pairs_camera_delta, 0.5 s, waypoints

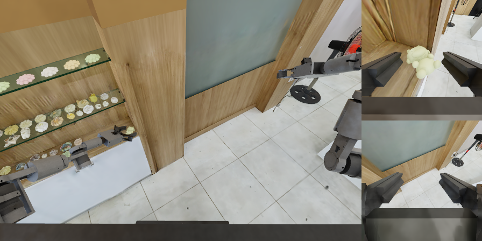R 472 -195 755, 3 -13 99, 100 0 -3, 74. L -317 65 1089, 48 -20 86, 82 44 -36, 74. Base. Camera 967, -1 -64 -77

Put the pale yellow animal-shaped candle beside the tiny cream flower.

R: position x=+0 y=+0 z=+0 | L: position x=+0 y=-1 z=+2 rotation rx=+0.1 ry=+0.1 rz=+0.2 | base forward=+0 left=+0 turn_left=+0.0
